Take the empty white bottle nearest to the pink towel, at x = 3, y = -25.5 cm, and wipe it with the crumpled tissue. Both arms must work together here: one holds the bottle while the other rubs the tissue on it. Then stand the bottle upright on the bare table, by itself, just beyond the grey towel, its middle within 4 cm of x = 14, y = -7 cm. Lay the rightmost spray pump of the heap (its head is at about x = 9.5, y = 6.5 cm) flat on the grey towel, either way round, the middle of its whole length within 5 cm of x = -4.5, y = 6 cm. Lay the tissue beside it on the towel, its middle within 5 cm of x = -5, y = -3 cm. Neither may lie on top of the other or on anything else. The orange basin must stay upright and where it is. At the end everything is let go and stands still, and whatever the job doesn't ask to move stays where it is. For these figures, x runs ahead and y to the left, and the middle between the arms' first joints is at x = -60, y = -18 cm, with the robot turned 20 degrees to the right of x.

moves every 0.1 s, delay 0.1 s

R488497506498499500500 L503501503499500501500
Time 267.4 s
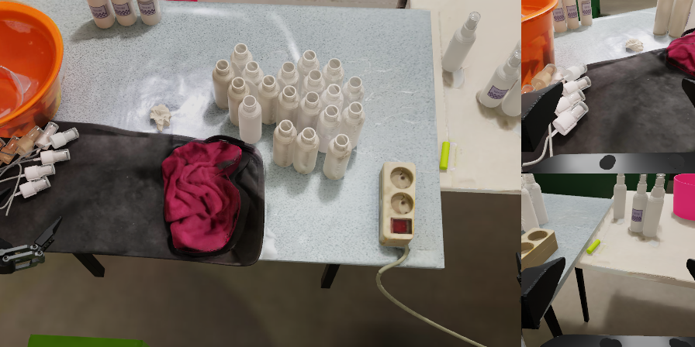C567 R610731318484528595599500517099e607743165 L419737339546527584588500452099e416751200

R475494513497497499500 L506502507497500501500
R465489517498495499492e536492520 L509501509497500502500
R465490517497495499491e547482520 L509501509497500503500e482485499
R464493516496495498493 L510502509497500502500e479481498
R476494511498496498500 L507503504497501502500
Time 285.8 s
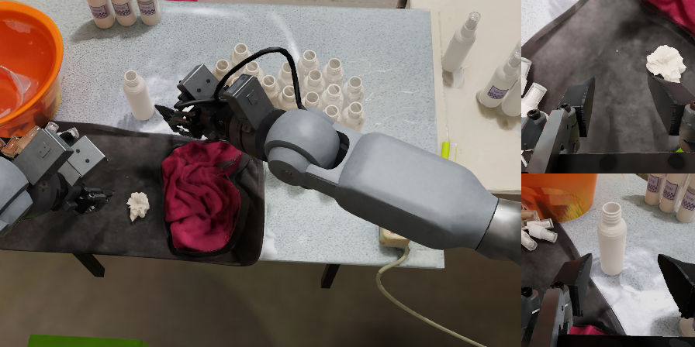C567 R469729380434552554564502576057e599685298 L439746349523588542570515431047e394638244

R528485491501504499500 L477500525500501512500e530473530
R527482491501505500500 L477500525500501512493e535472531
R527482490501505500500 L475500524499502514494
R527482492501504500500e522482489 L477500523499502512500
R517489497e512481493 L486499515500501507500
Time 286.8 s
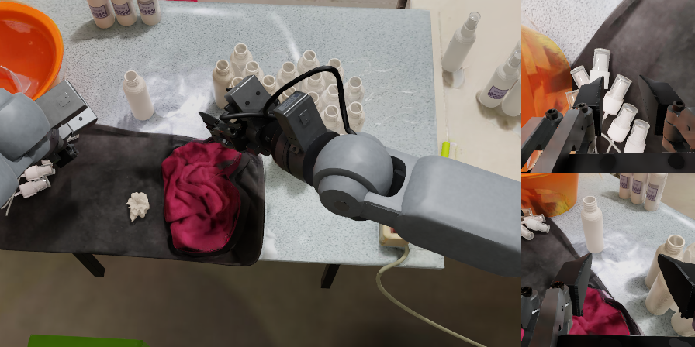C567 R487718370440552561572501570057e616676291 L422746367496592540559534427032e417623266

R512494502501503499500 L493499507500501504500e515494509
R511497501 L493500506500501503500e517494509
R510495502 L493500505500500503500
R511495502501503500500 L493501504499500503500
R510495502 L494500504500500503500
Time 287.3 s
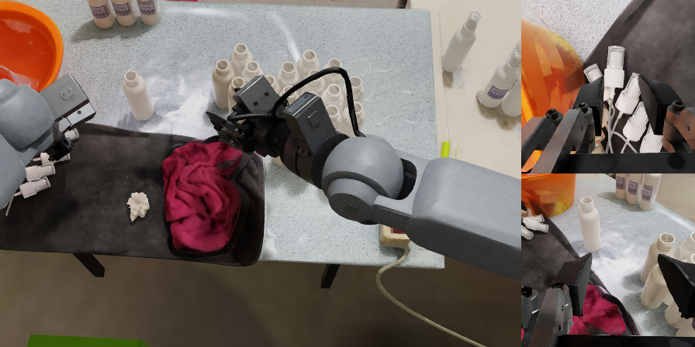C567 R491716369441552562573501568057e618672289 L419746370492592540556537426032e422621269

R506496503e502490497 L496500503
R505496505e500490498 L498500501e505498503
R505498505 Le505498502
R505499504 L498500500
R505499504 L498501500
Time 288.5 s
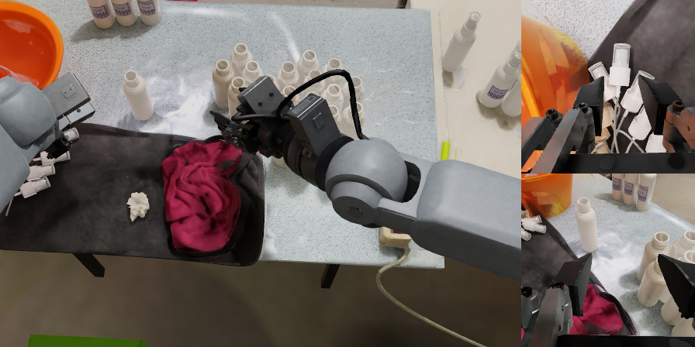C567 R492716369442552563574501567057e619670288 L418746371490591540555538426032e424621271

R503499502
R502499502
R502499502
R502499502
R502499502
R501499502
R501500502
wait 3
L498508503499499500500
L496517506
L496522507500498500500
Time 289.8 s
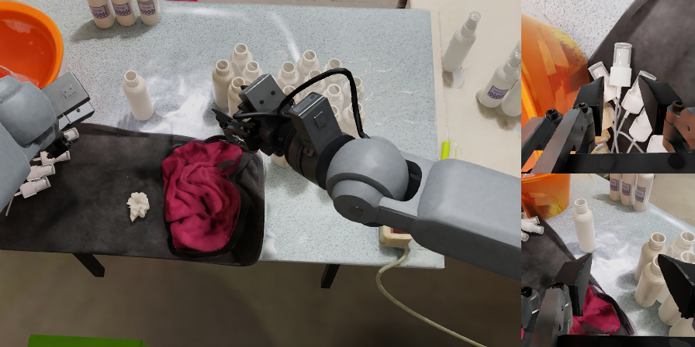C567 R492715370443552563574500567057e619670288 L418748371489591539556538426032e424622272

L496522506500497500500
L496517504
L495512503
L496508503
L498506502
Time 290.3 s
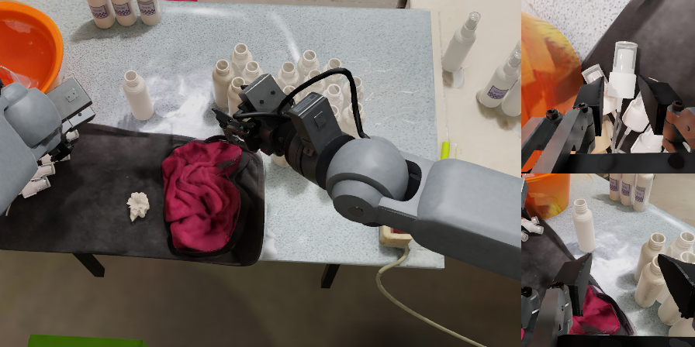C567 R492715370443552564574500567057e619670288 L415757374488592538558538428032e423627278

L500503501500500499468
L500500501500500499468
L500500500500501500477
L501500500500501500477
L501500499500500500477
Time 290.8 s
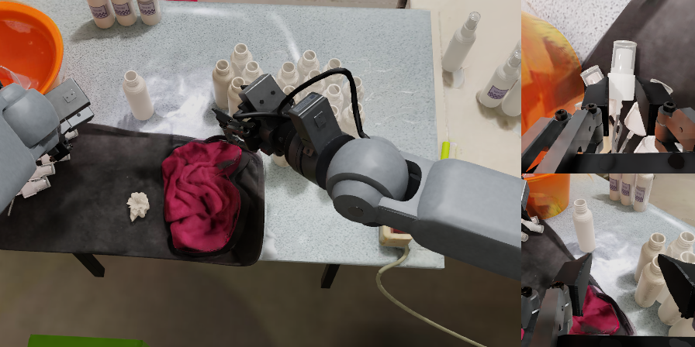C567 R492715370443552564574500567057e619670288 L415758374489592539558538428024e423628278

L503491495
L506481490
L509467484
L511461480
L508475487
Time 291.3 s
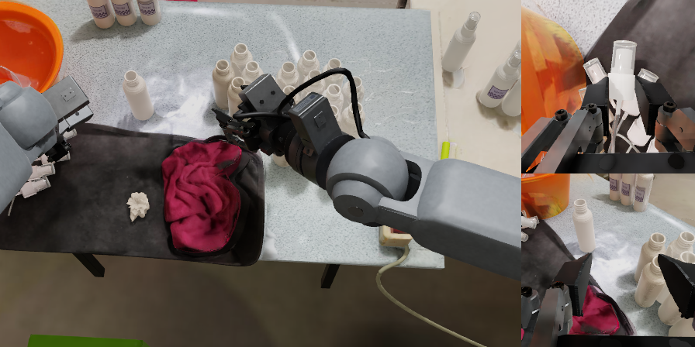C567 R492715370443552564574500567057e619670288 L417749370488591539558538428024e424623273

L504493494e506492494
L501502496e505497500
hold
hold
hold
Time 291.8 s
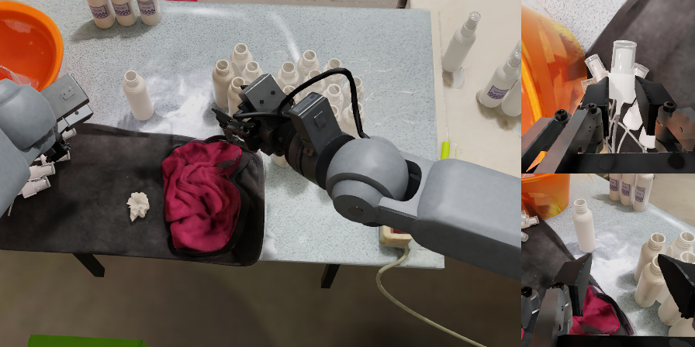C567 R492715370443552564574500567057e619670288 L418745368488591539558538428024e425619269

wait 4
L510501495497502496490
L521503490495505492490
L528502490494506489490
L532502488493507488490
L519500495496504493490
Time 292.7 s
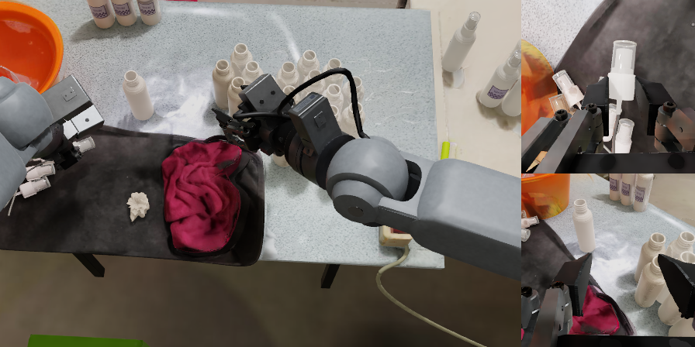C567 R492715370443552564574500567057e619670288 L428746363503595531556524421024e424620269

L518502494495504493490
L528504489493506489490
L519502494496504493490
L515505495496504493490
L522508491493506490490
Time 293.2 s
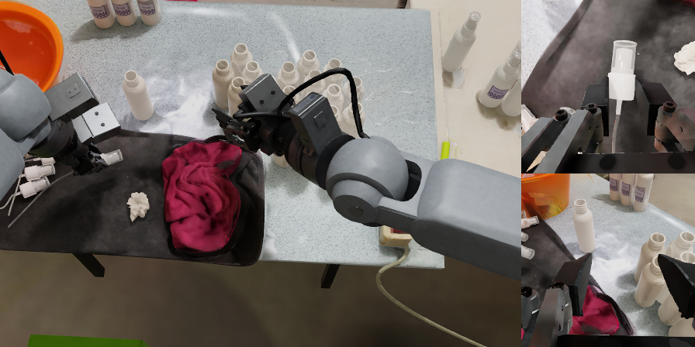C567 R492715370443552564574500567057e619670288 L439748358519596521552508415024e422622270

L516519493495504493490
L508525500e490516510
L503522500e490514507
L502517499
L500510500
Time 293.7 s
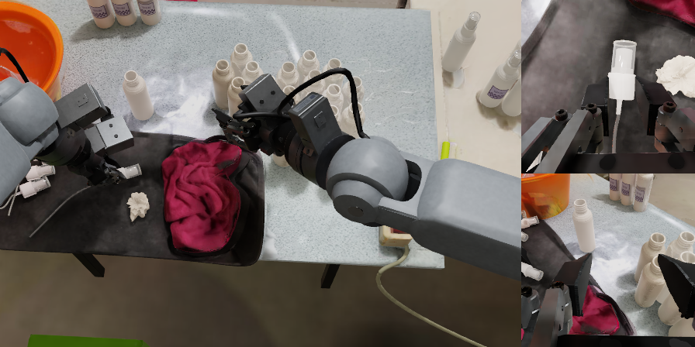C567 R492715370443552564574500567057e619670288 L445757356527595515548500412024e418628275

L500509500
L500504500501500500514
L500502500501500500514
L500501500500500500512
hold
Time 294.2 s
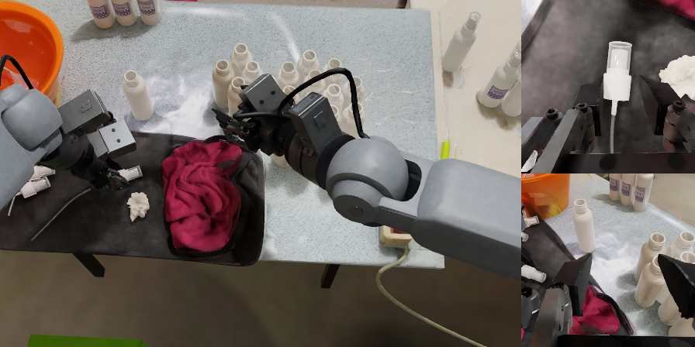C567 R492715370443552564574500567057e619670288 L445760356527595515548500412034e418629275

hold
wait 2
L497486499
L494474497
L490457497501500500510
L488449494500500500510
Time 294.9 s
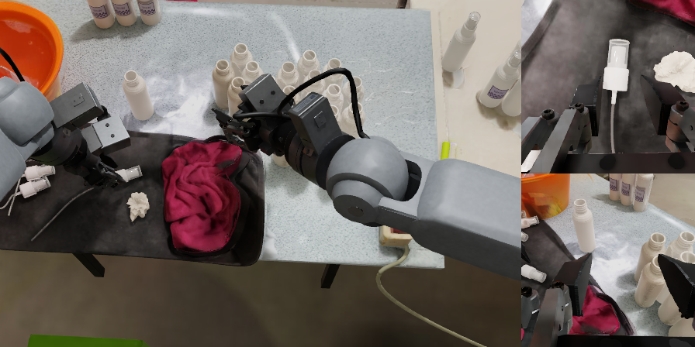C567 R492715370443552564574500567057e619670288 L443753355527595515548500412037e417627272

L488443496501500500521e493485467
L487443497501499501516e492488468
L493465500501499500511
L498487502
hold
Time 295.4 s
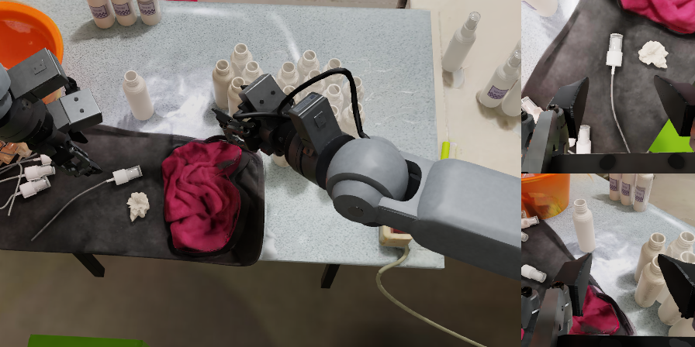C567 R492715370443552564574500567057e619670288 L439731353526595515548500412059e415621260

hold
hold
hold
hold
hold
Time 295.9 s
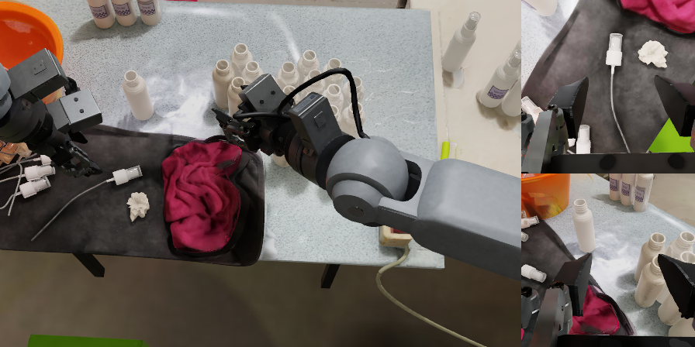C567 R492715370443552564574500567057e619670288 L439731352526595515548500412059e415621260

hold
hold
hold
hold
hold
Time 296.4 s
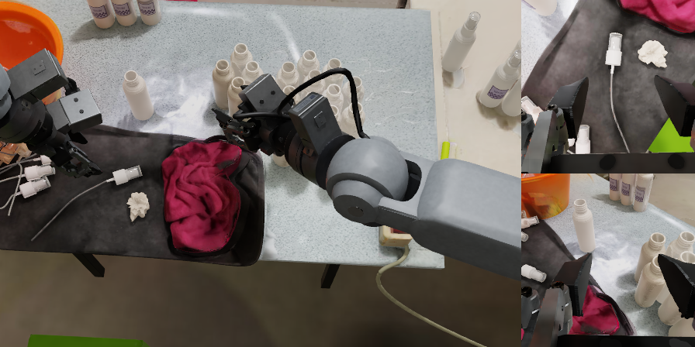C567 R492715370443552564574500567057e619670288 L439731352527595515548500412059e415621260

hold
hold
hold
hold
hold
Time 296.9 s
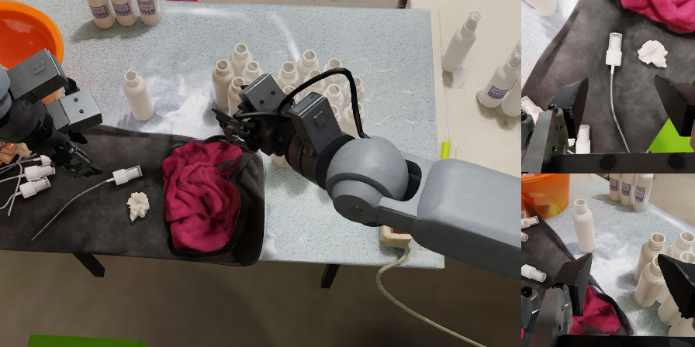C567 R492715370443552564574500567057e619670288 L439731352526595515548500412059e415621260

done
